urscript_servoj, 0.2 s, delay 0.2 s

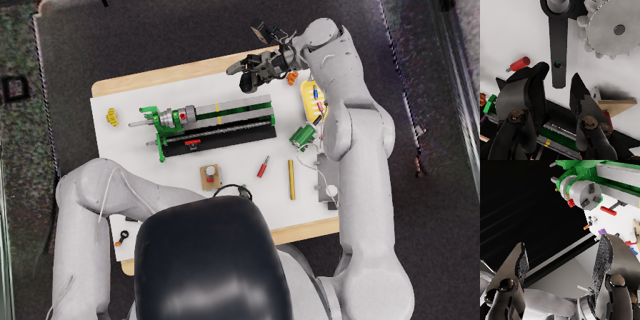R joints -175 78 96 -33 142 -17 79, 529 -117 226, 0 89 -45, -32 -43 -84, 61. L joints 2 -96 47 -101 74 -15 -43, 225 -72 67, 24 -31 -92, -19 92 -35, 17. Camera 155 -49 1361, 14 -3 -99, -20 -98 0
servoj([-3.0597, 1.3606, 1.6753, -0.5845, 2.4826, -0.3018, 1.3769]) # right
rq_move(126) # right
servoj([0.0288, -1.6822, 0.8174, -1.7714, 1.2968, -0.2698, -0.7441]) # left
rq_move(219) # left

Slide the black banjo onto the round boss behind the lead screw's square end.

servoj([0.0289, -1.6828, 0.8123, -1.7671, 1.2961, -0.2721, -0.7444]) # left
rq_move(217) # left
